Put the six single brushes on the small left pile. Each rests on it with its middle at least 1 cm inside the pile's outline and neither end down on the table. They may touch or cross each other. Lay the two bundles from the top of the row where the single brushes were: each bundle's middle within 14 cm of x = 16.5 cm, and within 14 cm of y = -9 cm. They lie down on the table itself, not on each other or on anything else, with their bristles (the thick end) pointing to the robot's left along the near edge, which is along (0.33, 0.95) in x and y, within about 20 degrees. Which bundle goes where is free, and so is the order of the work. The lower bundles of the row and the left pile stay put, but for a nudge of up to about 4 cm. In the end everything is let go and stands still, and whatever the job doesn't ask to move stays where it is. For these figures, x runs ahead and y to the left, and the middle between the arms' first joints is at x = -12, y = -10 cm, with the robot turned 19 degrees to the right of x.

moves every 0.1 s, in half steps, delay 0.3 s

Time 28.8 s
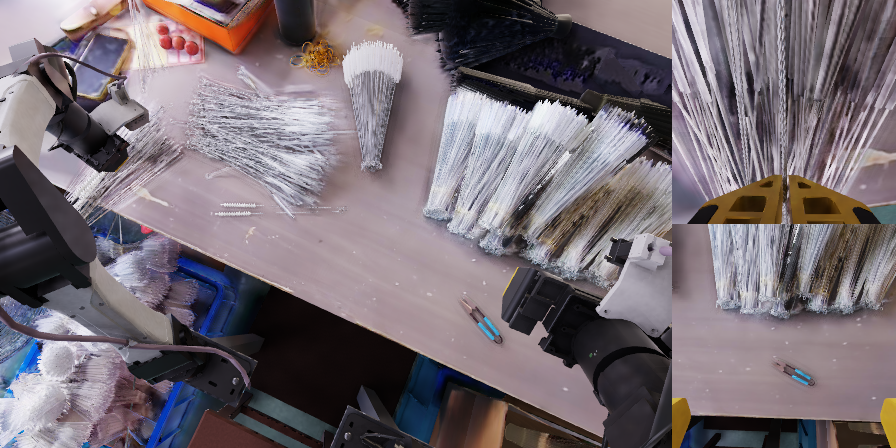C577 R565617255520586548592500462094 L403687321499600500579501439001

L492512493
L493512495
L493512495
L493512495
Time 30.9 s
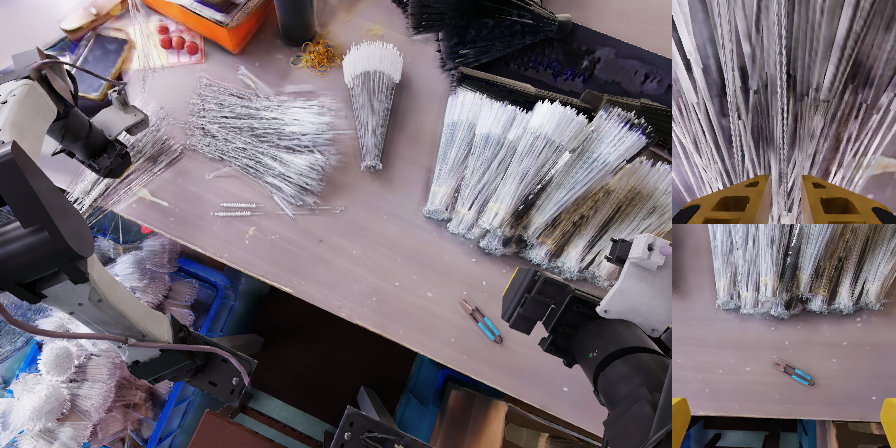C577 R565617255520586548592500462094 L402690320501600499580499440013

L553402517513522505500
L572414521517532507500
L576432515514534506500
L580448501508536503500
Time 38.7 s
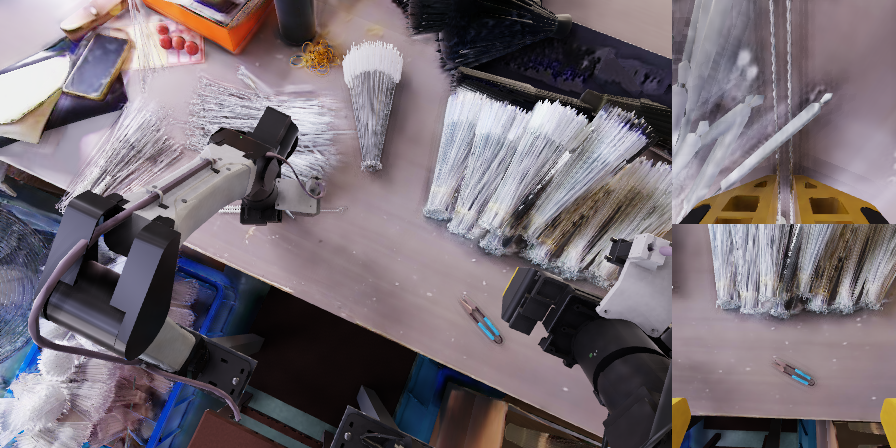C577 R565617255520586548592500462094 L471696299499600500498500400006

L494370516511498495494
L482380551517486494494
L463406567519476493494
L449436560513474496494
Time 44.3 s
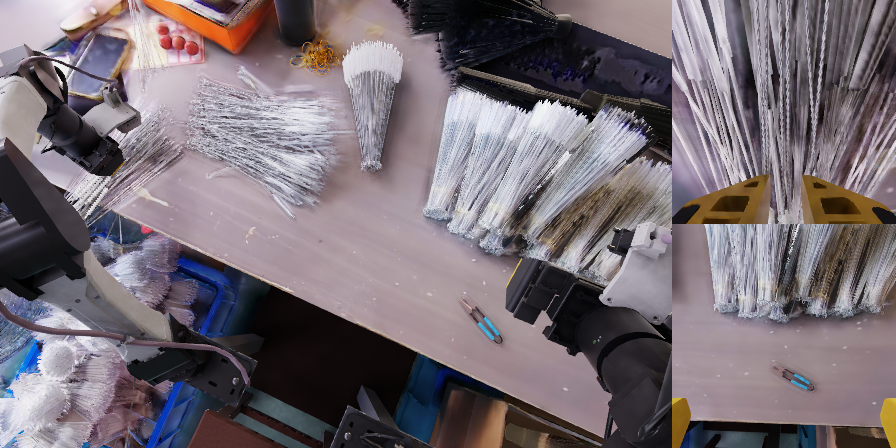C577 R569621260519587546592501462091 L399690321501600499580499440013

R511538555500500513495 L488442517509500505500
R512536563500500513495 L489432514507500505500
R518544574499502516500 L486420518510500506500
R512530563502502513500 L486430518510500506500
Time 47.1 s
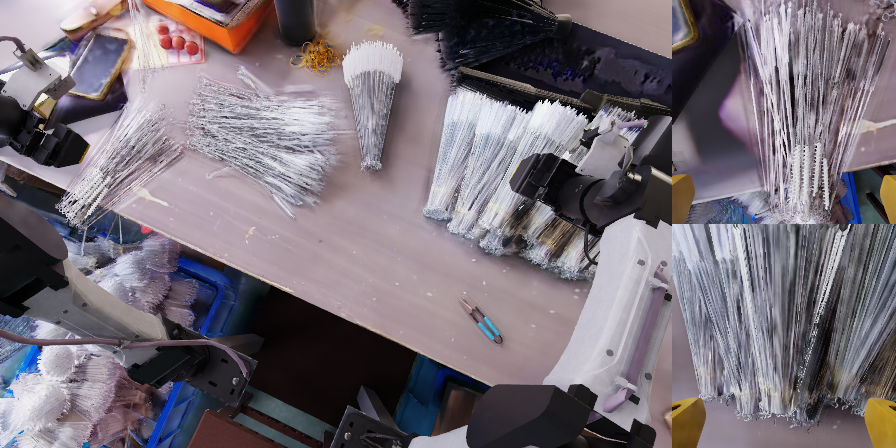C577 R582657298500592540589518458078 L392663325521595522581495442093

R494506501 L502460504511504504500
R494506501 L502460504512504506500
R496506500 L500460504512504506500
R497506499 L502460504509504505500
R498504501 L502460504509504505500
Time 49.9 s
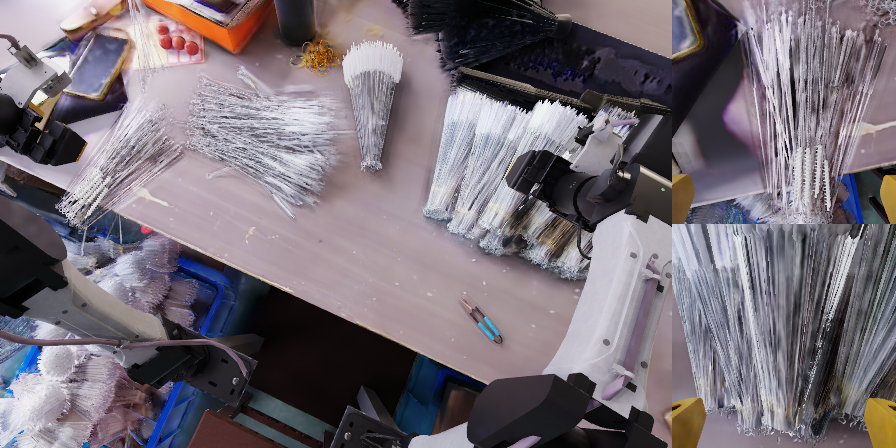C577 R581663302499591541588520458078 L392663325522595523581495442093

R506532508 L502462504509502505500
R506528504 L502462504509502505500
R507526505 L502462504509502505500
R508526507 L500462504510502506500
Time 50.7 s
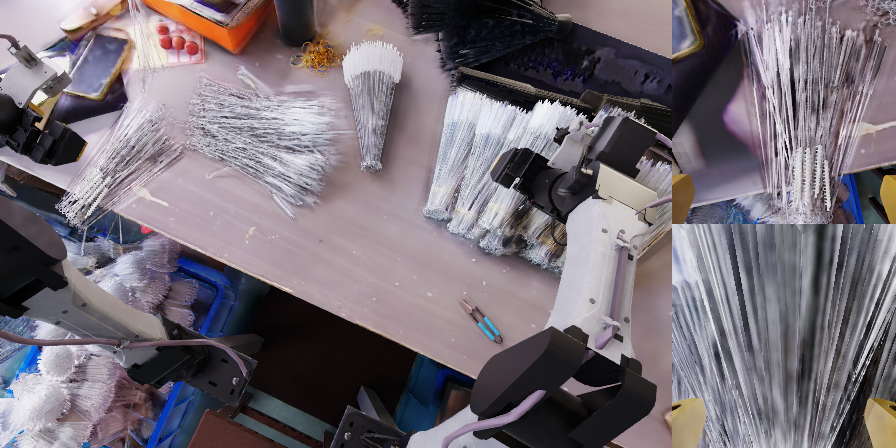C577 R581676307499591541587521456078 L392663325522595523581495442093

R508520503 L502462504509502505500
R510524502496502495500 L500462504510502506500
R511526499494502496500 L500462504512502506500
R510526497495502498500 L500462504510502506500
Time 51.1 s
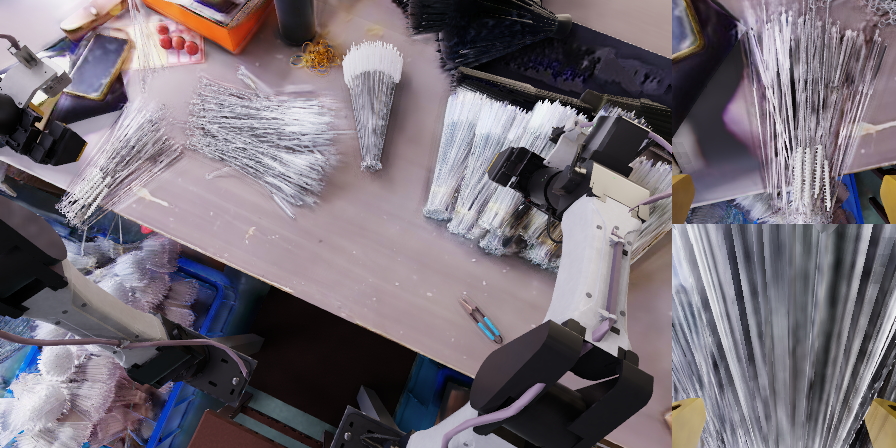C577 R581676309499591542587521456078 L392663325522595523581495442093

R512524497495502498500 L502462504509502505500
R512522497495502498500 L501462502509502505500
R509522496495502498500 L502462504509502505500
R511522495495502498500 L500462504510502506500
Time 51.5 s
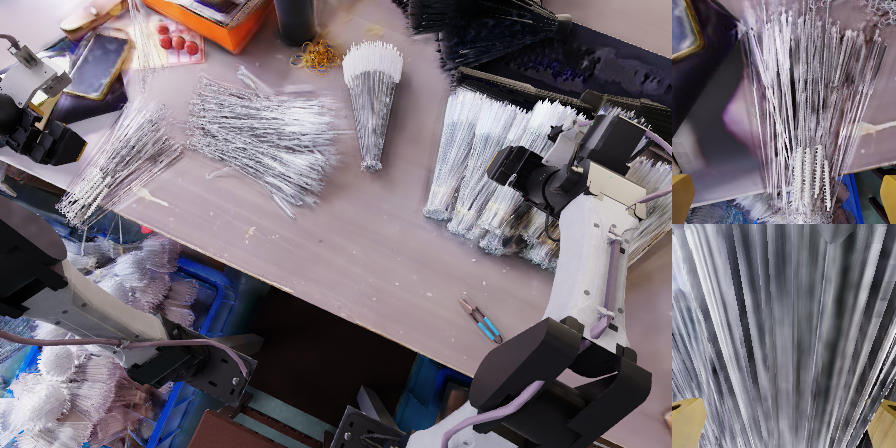C577 R581677309500591542587521456078 L392663325522595523581495442093

R511522495495502498500 L500462504512502506500
R511522495495502498500 L500462504510502506500
R511522495495502498500 L501462502509502505500
R511522495495502498500 L501462502509502505500
R508520494495502498500 L502462504509502505500
R508520494495502498500 L500462504510502506500
R508520494495502498500 L500462504512502506500
R508520494 L500462504510502506500
R508520494 L502462504509502505500
R508520494 L502462504509502505500
R508520494 L502462504509502505500
R508520494 L500462504510502506500
R508520494494502501500 L500462504510502506500
R508520494494502501500 L500462504510502506500
R508518494 L502462504509502505500
R508518494495502498500 L502462504509502505500
R510518493495502498500 L502462504510502506500
R510518493495502498500 L500462504510502506500
R508518494495502498500 L501462502509502505500
R507518492495502498500 L502462504509502505500
R507518492494502501500 L502462504510502506500
R507518492494502501500 L500462504510502506500
R508518494496502500460 L501462502509502505500
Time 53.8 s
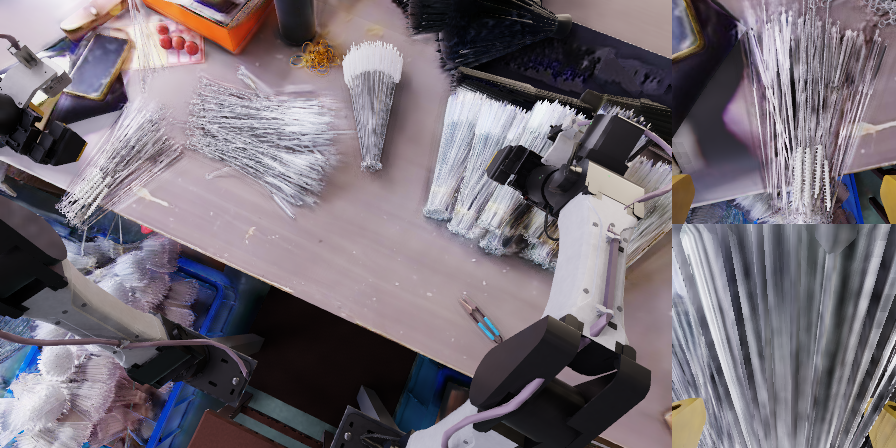C577 R581677310500591542587521456078 L392663325522595523581495442093

R510518493495502498460 L502462504509502505500
R504512494496500502460 L502462504510502506500
R505510493496502500460 L500462504510502506500
R504510494496502500460 L501462502509502505500
R505510493 L502462504509502505500
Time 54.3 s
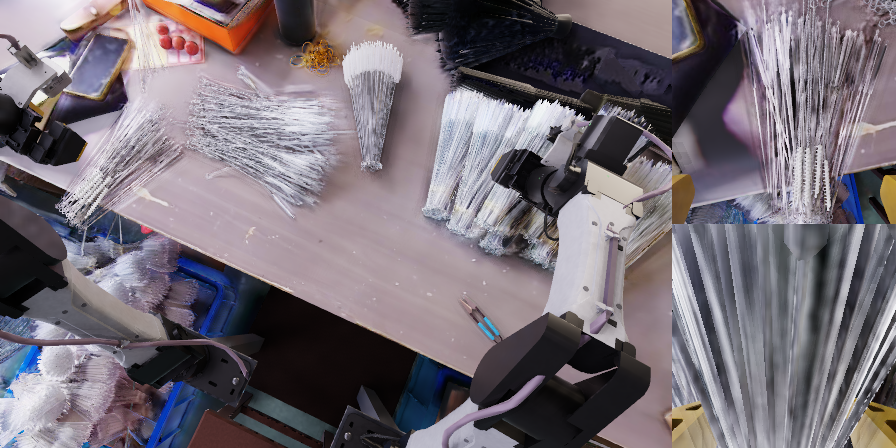C577 R582679310501591541587520456060 L392663325522595523581495442093

R505508493 L502462504509502505500
R505508493 L500462504510502506500
R505510493 L500462504512502506500
R505508493 L500462504510502506500
R505508493 L502462504509502505500
R505508493 L502462504509502505500
R504508494 L502462504509502505500
R505510493 L500462504510502506500
R504508494 L500462504510502506500
R505508493 L500462504510502506500
R504508494 L502462504509502505500
R504508494 L502462504509502505500
R505508493 L500462504510502506500
R505508493 L500462504510502506500
R504508494 L502462504509502505500
R504508494 L501462502509502505500
R504508494 L502462504510502506500
R504508494 L500462504510502506500
R504508494 L501462502509502505500
R504508494 L502462504509502505500
R504508494 L500462504510502506500
R505508496 L500462504510502506500
R503506496 L502462504509502505500
R503506496 L502462504509502505500
R503506496 L500462504510502506500
R504484498 L500462504510502506500
R503464496500500500490 L502462504509502505500
R503436496503500496490 L501462502509502505500
R503410496506500495490 L500462504510502506500
R500368496512502492490 L500462504510502506500
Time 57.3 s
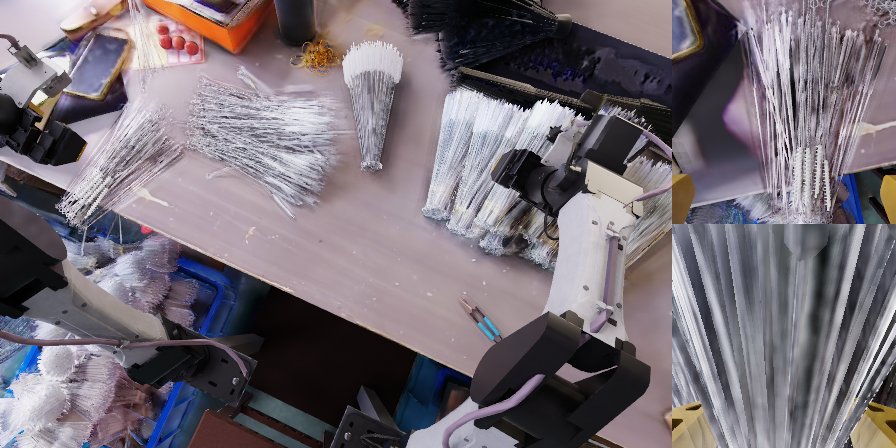C577 R581678309499592539587520455060 L392663325522595523581495442093

R503328496519502489490 L502462504509502505500
R510340506524502486490 L502462504509502505500
R516354524532502483490 L500462504510502506500
R504334518535500481490 L500462504510502506500
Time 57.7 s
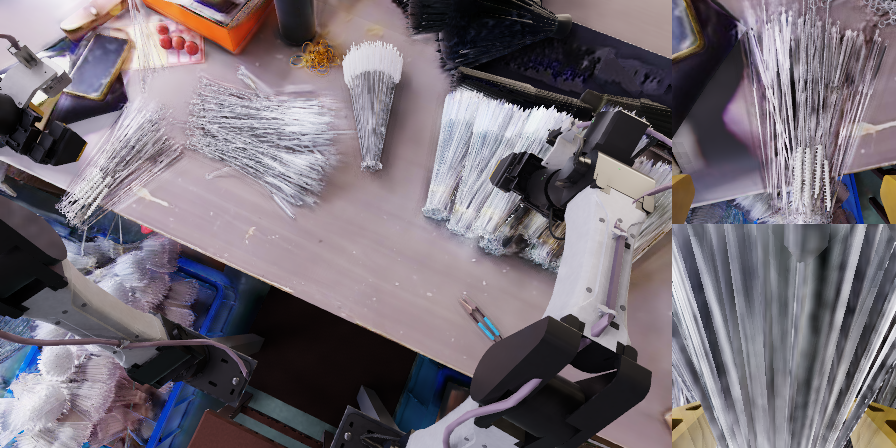C577 R579675304495595530586519453060 L392663325522595523581495442093

R500346513532500483490 L502462504509502505500
R503352516534500484490 L502462504509502505500
R494330514535498481490 L500462504510502506500
R493342512532498483490 L500462504510502506500
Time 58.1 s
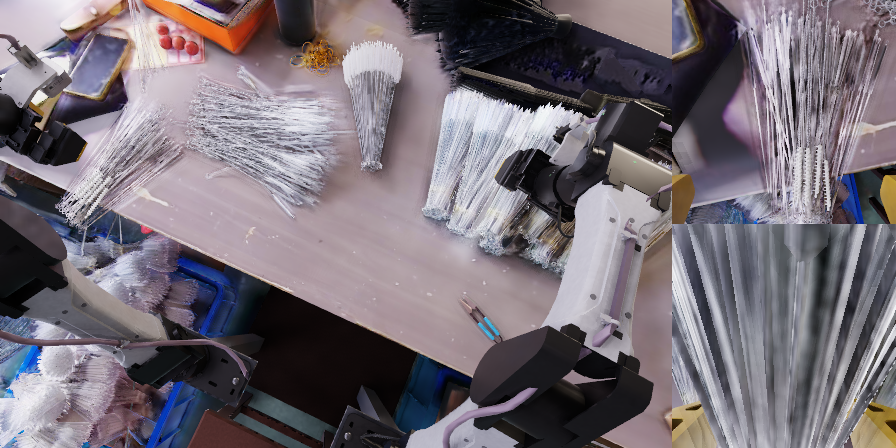C577 R579668303497595531586518452060 L392663325522595523581495442093

R496352515533498482490 L502462504509502505500
R487360515533486480490 L501462502509502505500
R474366506525476477490 L500462504510502506500
R461372503520464473490 L500462504510502506500
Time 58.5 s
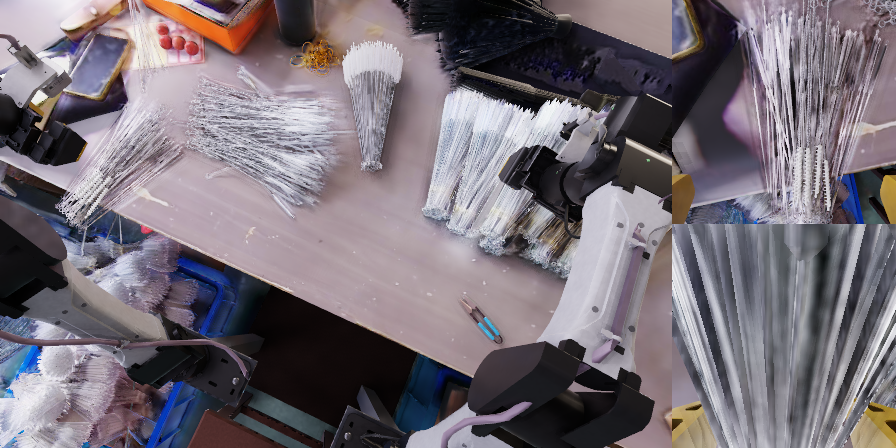C577 R578662302498595532586518452060 L392663325522595523581495442093

R456374506522452467490 L502462504509502505500
R453382503523448465490 L502462504509502505500
R450390497523446465490 L500462504510502506500
R446404490519444466490 L500462504510502506500
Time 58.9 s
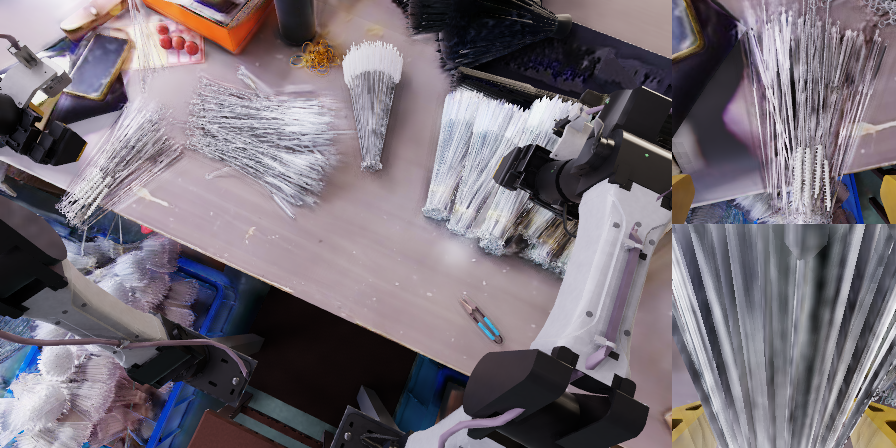C577 R573660301497596527592513462060 L392663325522595523581495442093

R441422484517444465490 L502462504509502505500
R443436483515444466490 L502462504509502505500
R444438485517446465490 L500462504510502506500
R447434488521446465490 L500462504510502506500
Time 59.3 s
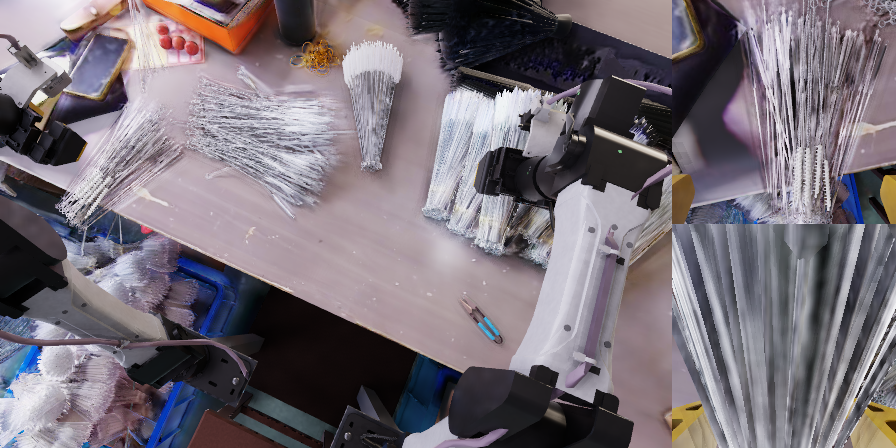C577 R564656299500597526599503487060 L392663325522595523581495442093

R447432488524446466490 L502462504509502505500
R447432488525446468490 L502462504509502505500
R446436488525446468490 L500462504510502506500
R446438488527446469490 L500462504510502506500
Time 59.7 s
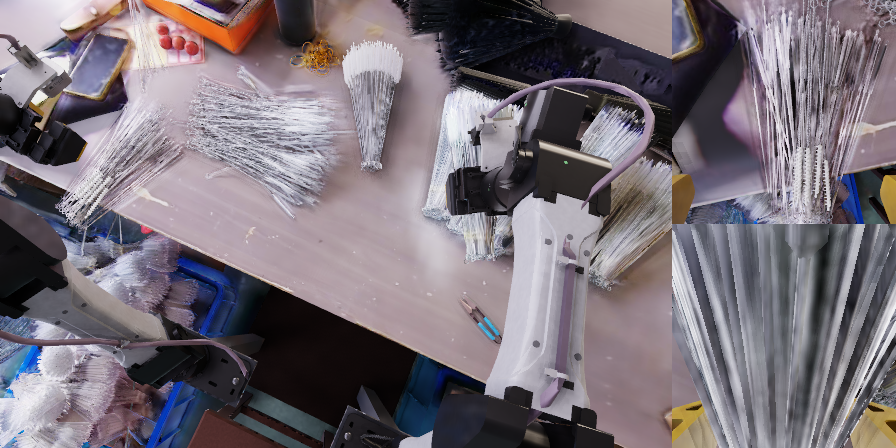C577 R555659296505597525599492513060 L392663325522595523581495442093

R446440488527446469490 L502462504509502505500
R447442488528448471490 L501462502509502505500
R448442489531448472490 L500462504510502506500
R448444489532448474490 L500462504510502506500
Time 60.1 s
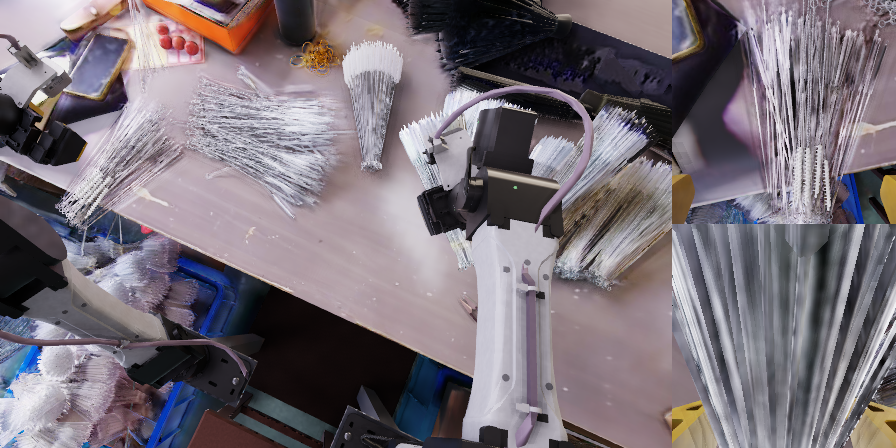C577 R545660293509595530589479541060 L392663325522595523581495442093

R448444489532448474490 L502462504509502505500
R447446492534448475490 L502462504509502505500
R447446492535448476490 L500462504510502506500
R452450492536450478490 L500462504510502506500
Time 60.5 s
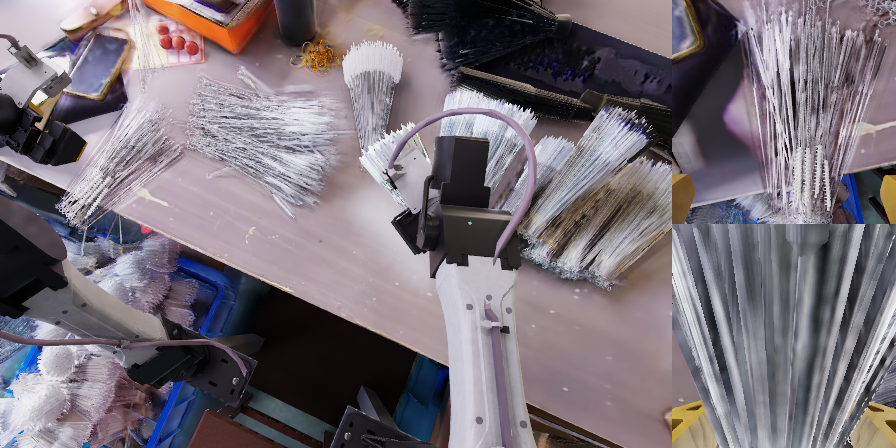C577 R536662290510592538573467560060 L392663325522595523581495442093

R455454495537450480490 L502462504509502505500
R459462498536450483490 L502462504509502505500
R461466497535452485490 L500462504510502506500
R463488498531464490490 L500462504510502506500
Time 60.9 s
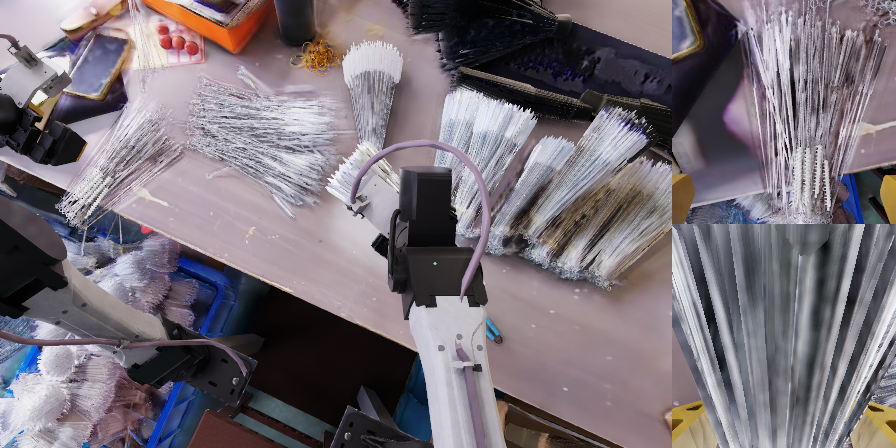C577 R529664288508587548555456571060 L392663325522595523581495442093

R460504499524476495490 L502462504509502505500
R465502501520484499490 L502462504509502505500
R477510507519490502490 L500462504510502506500
R487520515519494502490 L500462504510502506500
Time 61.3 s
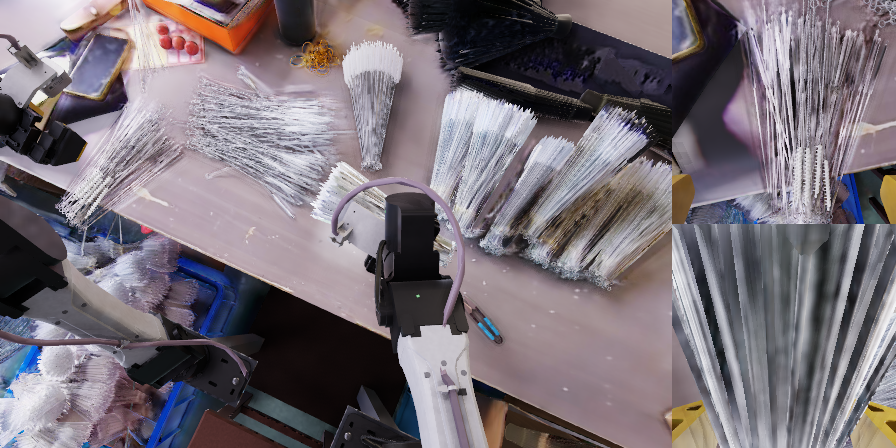C577 R525672285504583555539448576060 L392663325522595523581495442093

R489530514516496501490 L502462504509502505500
R491516509512496501490 L502462504509502505500
R490504511514496502490 L500462504510502506500
R490492520519496502490 L500462504510502506500
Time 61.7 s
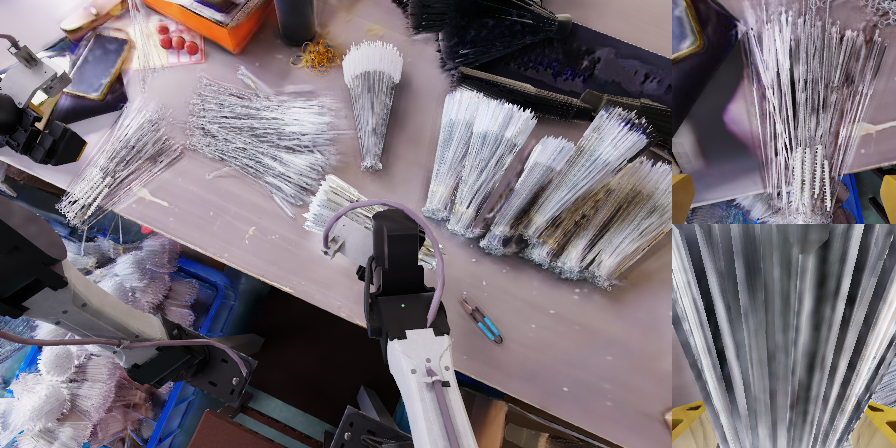C577 R524681285503582557538446575060 L392663325522595523581495442093

R490492520517496503490 L502462504509502505500
R490486516514496502490 L502462504509502505500
R491488513512496501490 L500462504510502506500
R491494509510496502490 L500462504512502506500
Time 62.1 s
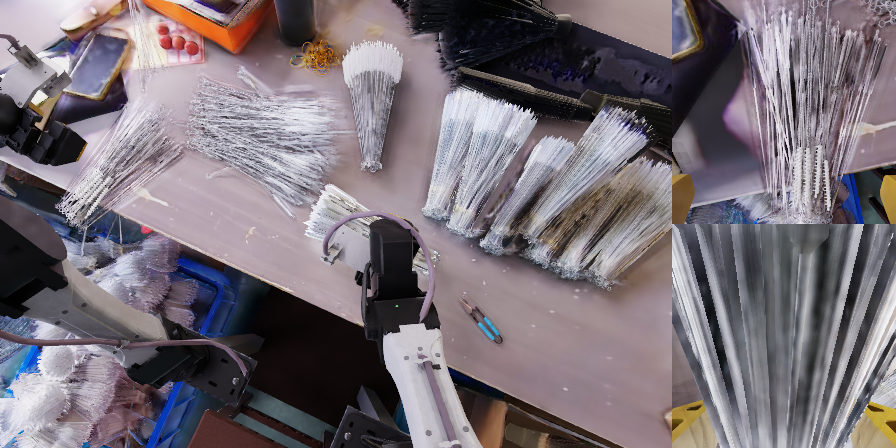C577 R523687285503582558538445575060 L392663325522595523581495442093

R490500507508496503490 L502462504509502505500
R490504503505496502490 L502462504509502505500
R491510500503496501490 L502462504509502505500
R491512495 L500462504510502506500
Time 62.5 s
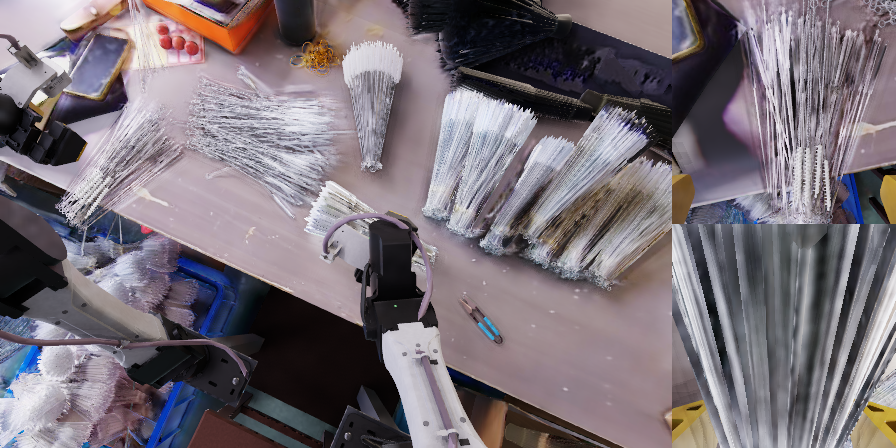C577 R523688287504579561538442572060 L392663325522595523581495442093

R492514488 L500462504512502506500
R492518484496494502490 L500462504510502506500
R492518484495494503490 L502462504509502505500
R491516482495494503490 L501462502509502505500
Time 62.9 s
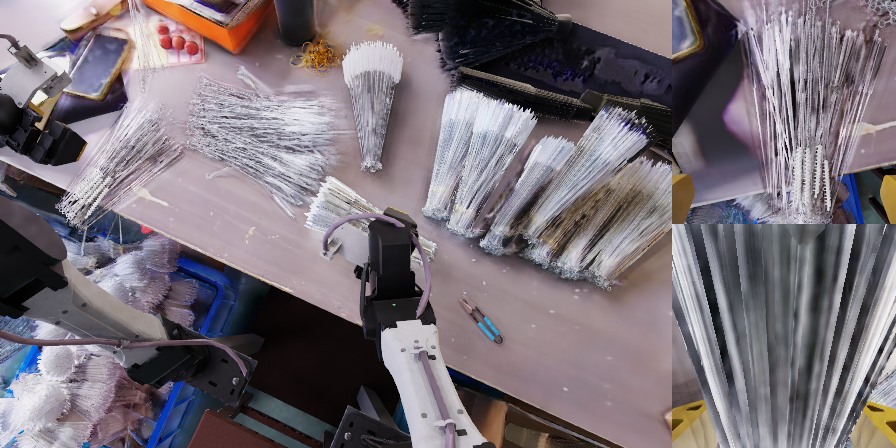C577 R523688289504577563538440571060 L392663325522595523581495442093

R491516482495494503490 L502462504510502506500
R491516482495494503490 L500462504510502506500
R491516482495494503490 L501462502509502505500
R491516482495494503490 L502462504509502505500
R491516482495494503490 L502462504509502505500
R491516482495494503490 L500462504510502506500
R491516482495494503490 L500462504510502506500
R491516482495494503490 L500462504510502506500
R491516482495494503490 L502462504509502505500
R491516482495494503490 L501462502509502505500
R491516482495494503490 L500462504510502506500
R491516482495494503490 L500462504510502506500
R491516482495494503490 L501462502509502505500
R491516482495494503490 L502462504509502505500
R491516482495494503490 L500462504510502506500
R491516482495494503490 L500462504510502506500
R491516482495494503490 L502462504509502505500
R491516482495494503490 L502462504509502505500
R491516482495494503490 L500462504510502506500
R491516482495494503490 L500462504510502506500
R491516482495494503490 L502462504509502505500
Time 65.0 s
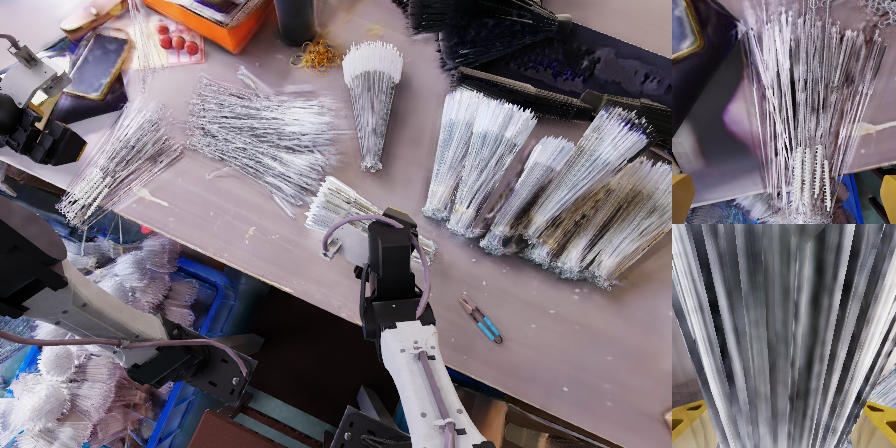C577 R523688289504577564538440570060 L392663325522595523581495442093

R491516482494494501490 L502462504509502505500
R491516482495494503490 L500462504510502506500
R496508491495494503514 L500462504510502506500
R500500500495494503506 L502462504509502505500
R498500501495494503516 L502462504509502505500
R494482510502494504508 L500462504510502506500
R494480512504494503505 L500462504510502506500
R494478512505494502500 L502462504509502505500
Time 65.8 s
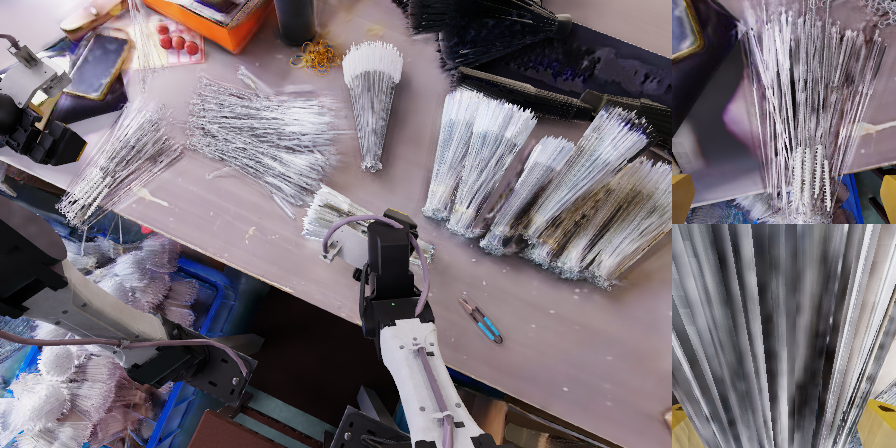C577 R523690287504580560537443573071 L392663325522595523581495442093

R493478512506494504500 L502462504509502505500
R494478512506494504500 L500462504510502506500
R494478512505494502518 L500462504510502506500
R494478512505494502518 L502462504509502505500
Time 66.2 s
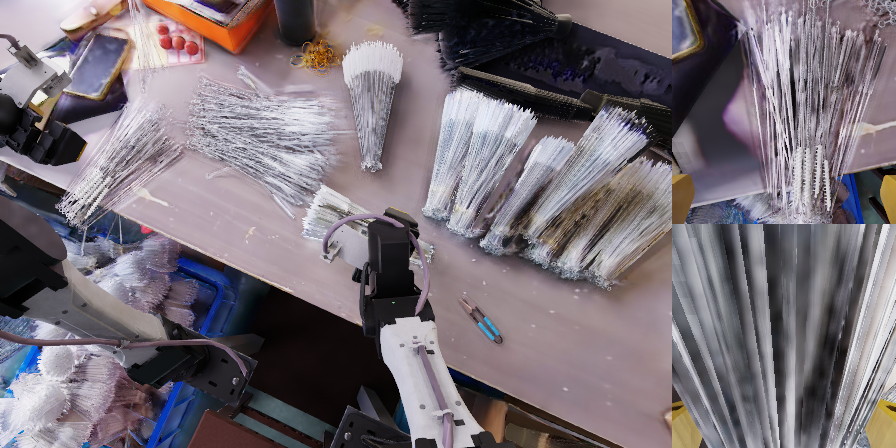C577 R523691287504580560537444574076 L392663325522595523581495442093

R492484506504494503509 L502462504509502505500
R492488502502494504500 L500462504510502506500
R492488502502494504500 L500462504510502506500
R492488502502494504500 L502462504509502505500
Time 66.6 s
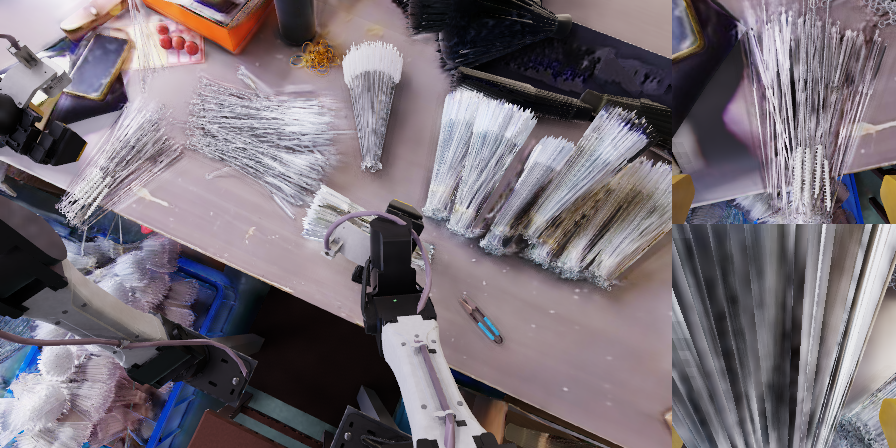C577 R524689288504579561537442573092 L392663325522595523581495442093

R482466486502494504500 L502462504509502505500
R475444472504494503500 L500462504510502506500
R465404455506494504500 L500462504510502506500
R456368450513496505500 L502462504509502505500
R473362466519504507500 L501462502509502505500
R493366490523510507500 L500462504510502506500
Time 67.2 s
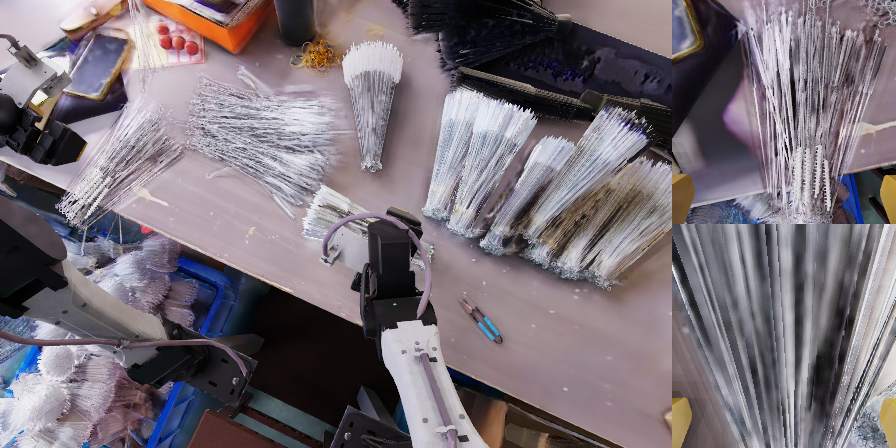C577 R522688281503584554535449578093 L392663325522595523581495442093

R518386514520526510500 L500462504510502506500
R528402522515536513500 L502462504509502505500
R546416531512546516500 L502462504509502505500
R561424535513552518500 L500462504510502506500
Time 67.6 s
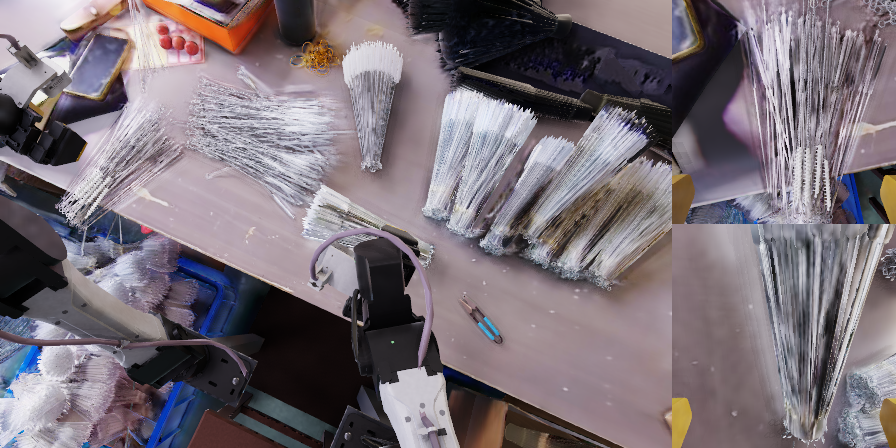C577 R520675273504585552538451578093 L392663325522595523581495442093

R568434536510554517500 L500462504510502506500
R570436535510552517500 L502462504509502505500
R571436537511552519500 L502462504509502505500
R570436535514552520500 L500462504510502506500
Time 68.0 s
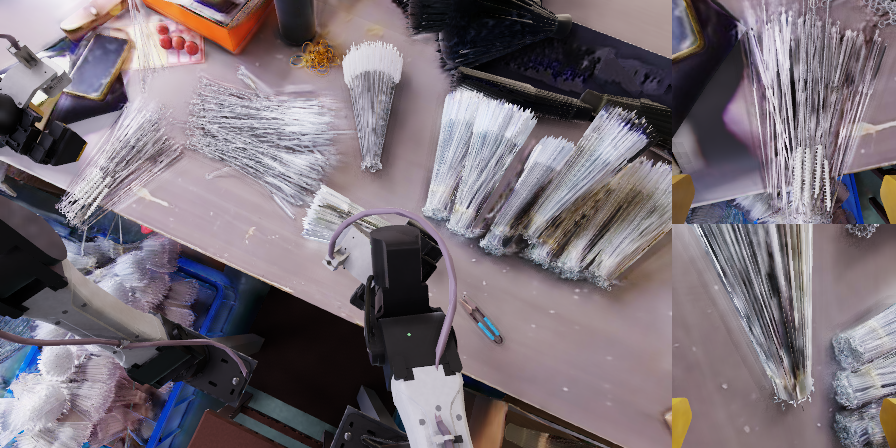C577 R530669275512588546561457566093 L392663325522595523581495442093

R568436536514550520500 L500462504510502506500
R567438534516550519500 L502462504509502505500
R568438536517548521495 L502462504509502505500
R567438534519548522495 L500462504510502506500
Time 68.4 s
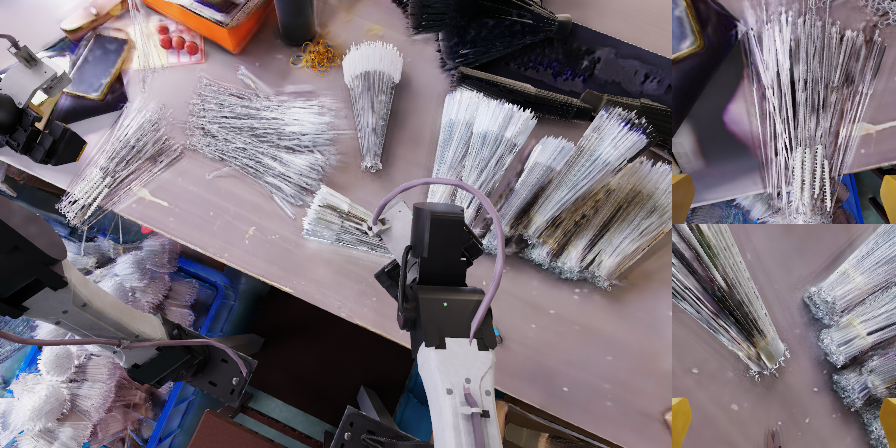C577 R540666277518590540578463550093 L392663325522595523581495442093

R567438534521548521500 L500462504510502506500
R565436533521548521500 L502462504509502505500
R567438532521548521500 L502462504509502505500
R567438534523550520500 L500462504510502506500
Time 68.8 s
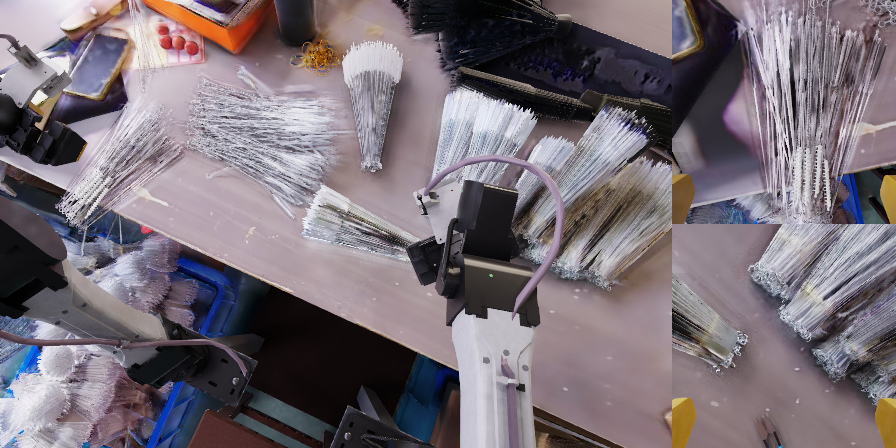C577 R554663281520592534593471523089 L392663325522595523581495442093

R569438533525550519500 L500462504510502506500
R569436533526550517500 L500462504510502506500
R571436532527550516500 L502462504509502505500
R573436532529550515500 L501462502509502505500
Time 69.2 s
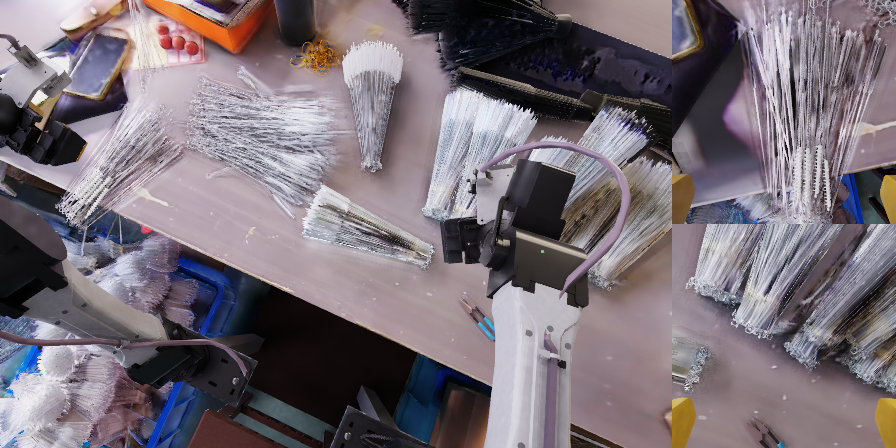C577 R565660284521593531598479496089 L392663325522595523581495442093

R575436531528550513495 L502462504509502505500
R575438531530550512495 L500462504510502506500
R571444532531550509500 L500462504510502506500
R568450531531550509500 L500462504510502506500
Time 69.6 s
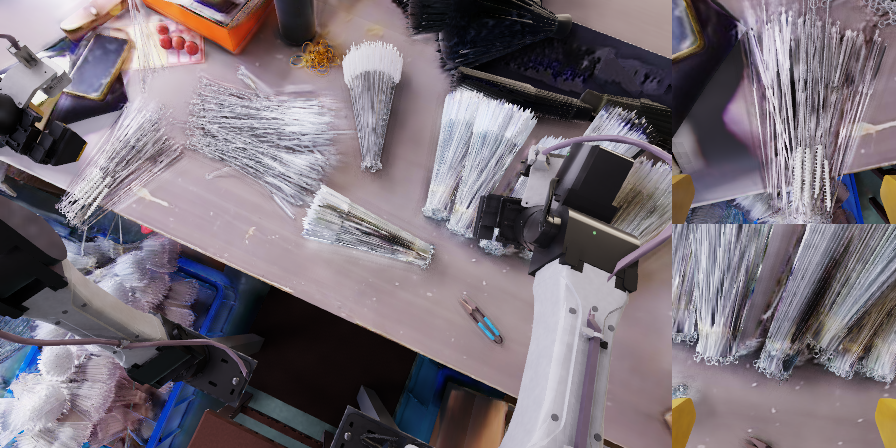C577 R576658287522592531595486472086 L392663325522595523581495442093

R561464535528540507500 L502462504509502505500
R556472538526530503500 L502462504509502505500
R548474535522520500500 L500462504510502506500
R533462526521512497500 L500462504510502506500
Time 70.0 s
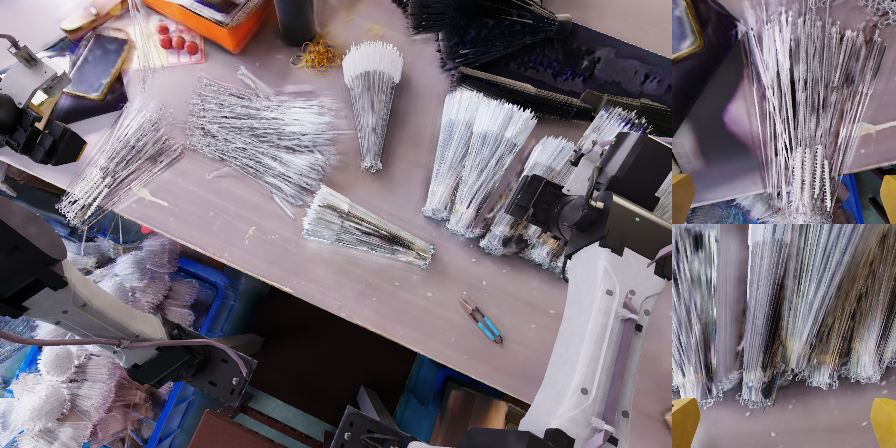C577 R587659290525591532585495447084 L392663325522595523581495442093

R526460525520506495500 L501462502509502505500
R522460527519502493500 L501462502509502505500
R522468527517500494500 L500462504510502506500
R520470524515500495500 L500462504510502506500
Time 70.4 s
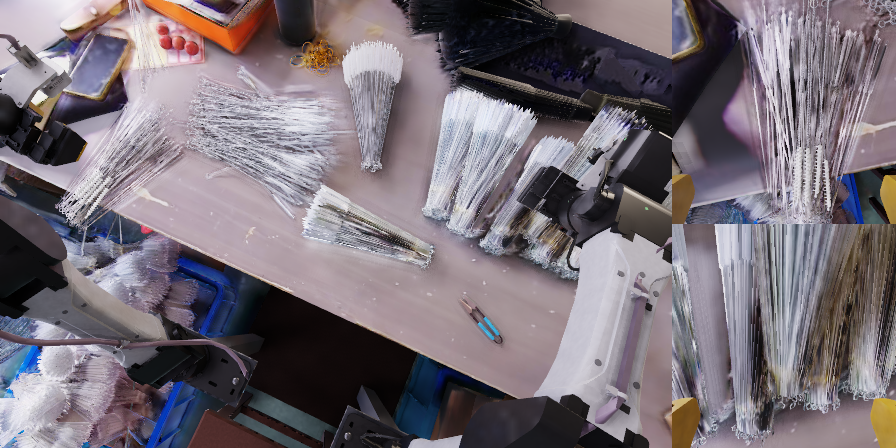C577 R590662292526591532581497441084 L392663325522595523581495442093

R519468522515500495500 L502462504509502505500
R519466522515500495500 L502462504509502505500
R519466522515500495500 L500462504510502506500
R519466522515500495500 L500462504510502506500
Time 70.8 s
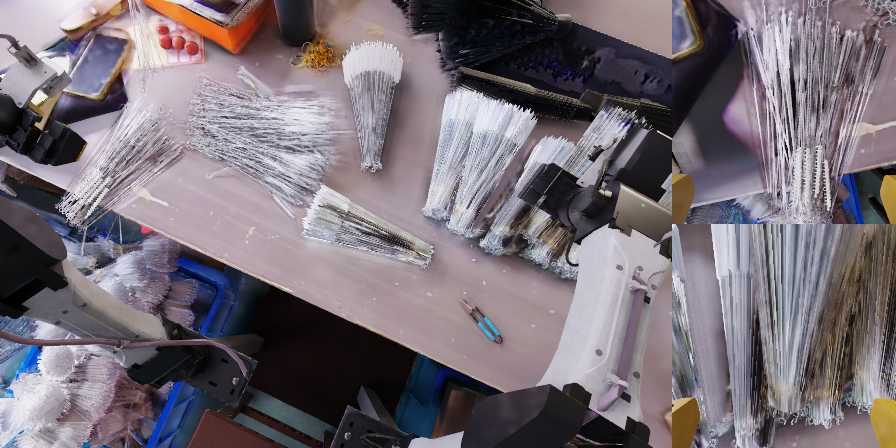C577 R592665294526591532581497441084 L392663325522595523581495442093

R518460518515500495500 L502462504509502505500
R515454517515500495500 L502462504509502505500
R515450517516500492500 L500462504510502506500
R513450518516500492500 L500462504510502506500
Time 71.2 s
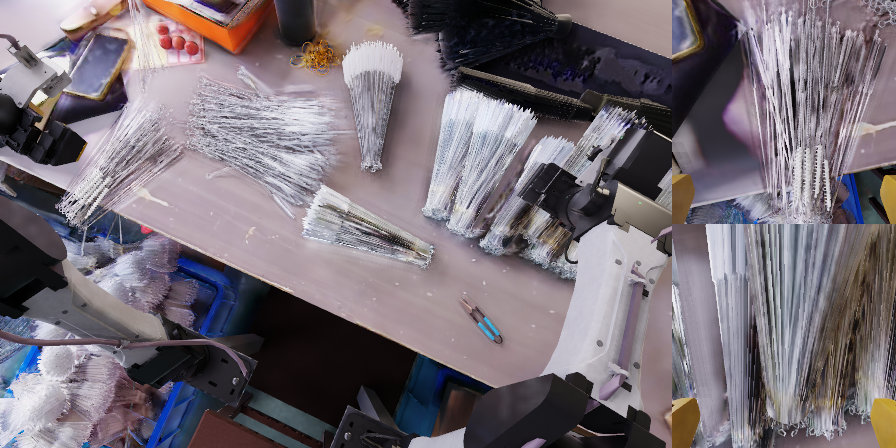C577 R592667295526591532581498441084 L392663325522595523581495442093

R512450516514500493500 L502462504509502505500
R511452514515500495500 L502462504509502505500
R511452514515500495500 L500462504510502506500
R511452514515500495500 L500462504510502506500
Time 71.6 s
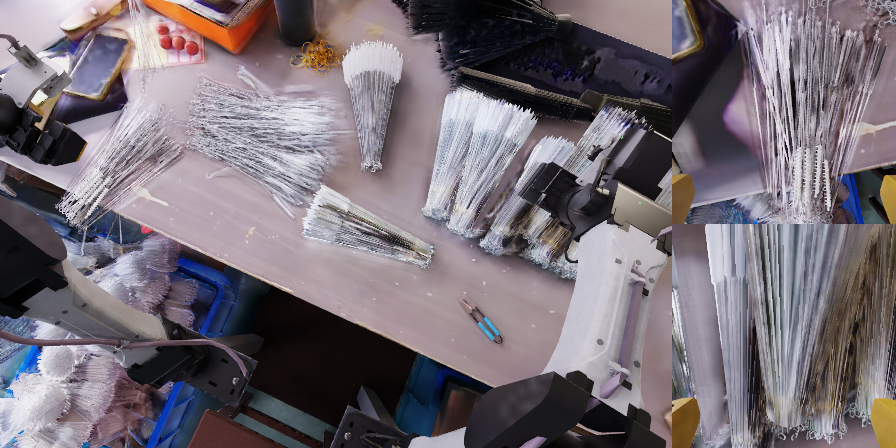C577 R593667295526591532581498441084 L392663325522595523581495442093

R511452514514500493500 L502462504509502505500
R511452514515500495500 L502462504509502505500
R511452514515500495500 L500462504510502506500
R511452514514500493500 L500462504510502506500
R511452514514500493500 L502462504509502505500
R511452514515500495500 L502462504509502505500
R511452514515500495500 L500462504510502506500
R511452514514500493500 L500462504510502506500
R513452514514500493500 L502462504509502505500
R513452514514500493500 L502462504509502505500
R511452514515500495500 L500462504510502506500
R511452514515500495500 L500462504510502506500
R511452514514500493500 L502462504509502505500
R511452514514500493500 L502462504509502505500
R511452514514500493500 L500462504510502506500
R511452514515500495500 L500462504510502506500
R511452514515500495500 L502462504509502505500
R511454513513500494500 L502462504509502505500
R511454513513500494500 L500462504510502506500
R520462515513508494500 L500462504510502506500
R529474515513516494500 L502462504509502505500
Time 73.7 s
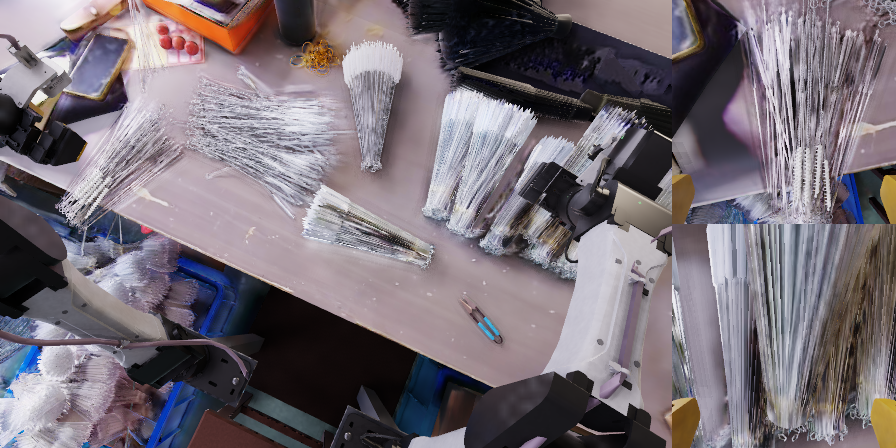C577 R593666296526591533581498441084 L392663325522595523581495442093

R533488522513514494500 L502462504509502505500
R535504521509510496500 L500462504510502506500
R535512521508506494500 L500462504510502506500
R534512524508504494500 L500462504509502505500
R531512523508504494500 L502462504509502505500
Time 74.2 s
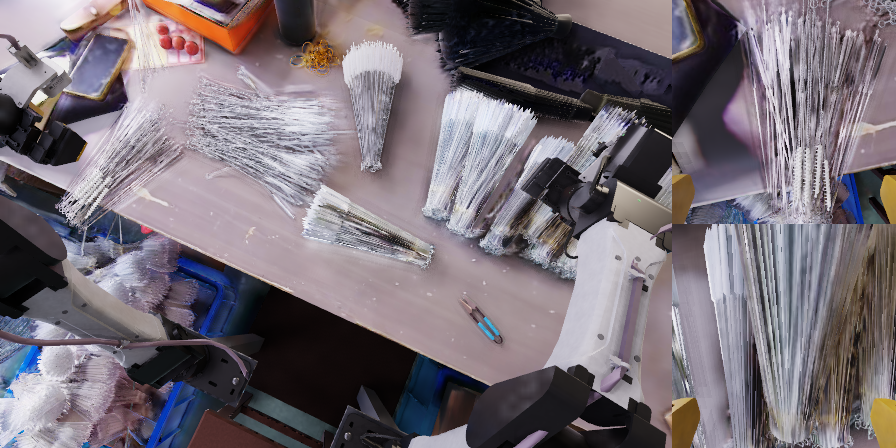C577 R595669298528590534578500437084 L392663325522595523581495442093

R528516522505502496500 L500462504510502506500
R527514520505502496500 L500462504510502506500
R527506520506502495500 L500462504510502506500
R528492522510502493500 L502462504509502505500
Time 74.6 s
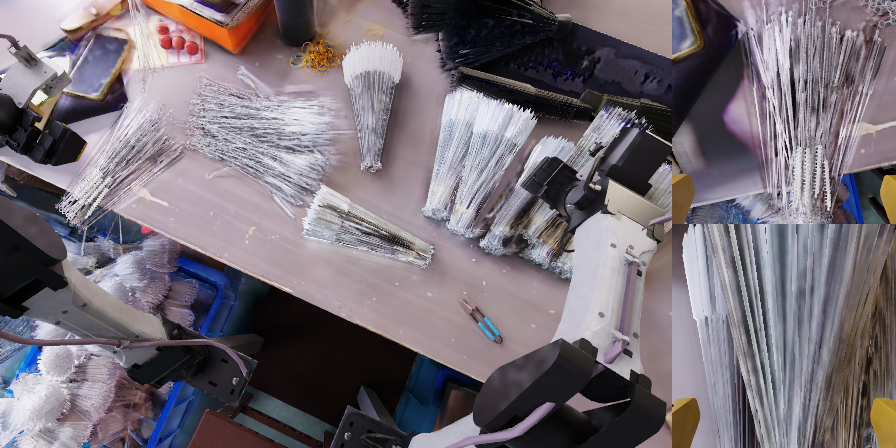C577 R598676301528590534577500437084 L392663325522595523581495442093

R525480519509502491500 L502462504509502505500
R524478517508502494500 L500462504510502506500
R524478517508502494500 L500462504510502506500
R524480517508502494500 L502462504509502505500
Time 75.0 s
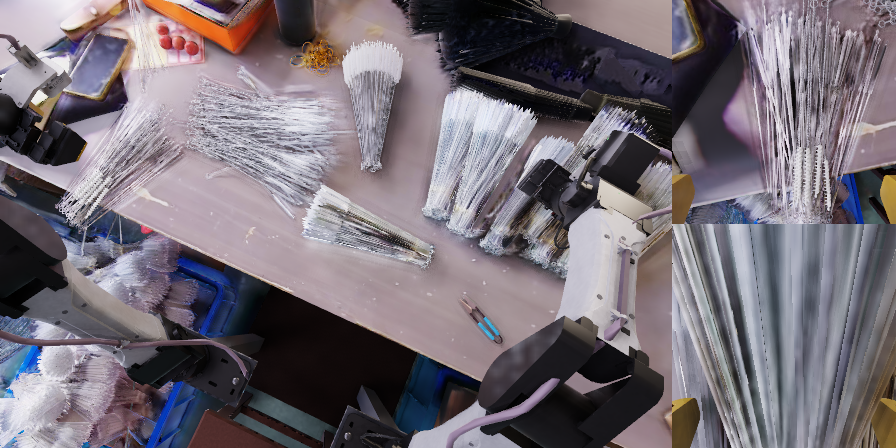C577 R599682303528590533577500436084 L392663325522595523581495442093

R524486517507502492500 L502462504509502505500
R524490517507502492500 L500462504510502506500
R523492516506502495500 L500462504510502506500
R521494512505502496500 L502462504509502505500
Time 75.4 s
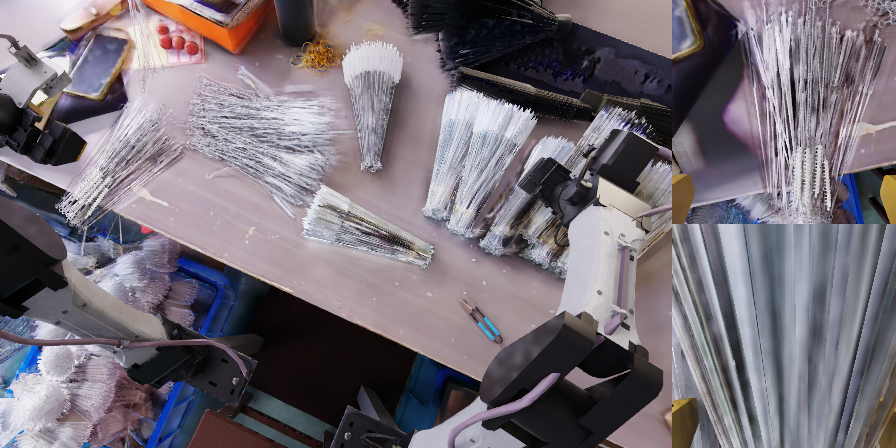C577 R600682304528590534577500436084 L392663325522595523581495442093

R518494509505502496500 L502462504509502505500
R517494507 L500462504510502506500
R516496506 L500462504510502506500
R516496506 L502462504509502505500
